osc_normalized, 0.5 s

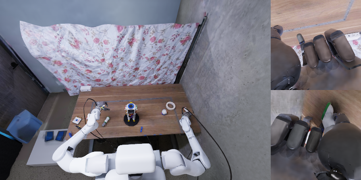R 465 -613 32, -13 -54 -83, -91 40 -11, 28, tips -45 -137 236, -46 -176 240, -20 -140 138, -1 -142 133, 16 -149 128. L 565 259 199, 6 -22 -97, 86 51 -6, 35, tips -87 139 213, -86 188 218, -43 152 124, -25 150 119, -8 162 111. Camera -118 13 1284, 65 -4 -76, -6 -100 1

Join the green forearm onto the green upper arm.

[0.000, 0.000, 0.000, 0.000, 0.000, 0.000, 1.00, 0.000, 0.000, 0.000, 0.000, 0.000, 0.000, 0.000, 0.000, 0.000, 0.000, 0.000, 0.000, 0.000, 0.000, 0.000, -0.177, 0.067, -0.151, 0.311, 0.041, 0.421, 0.05, -0.008, -0.016, 0.002, -0.013, 0.026, 0.003, 0.000, 0.000, 0.000, 0.000, 0.000, 0.000, 0.000, 0.000, 0.000]
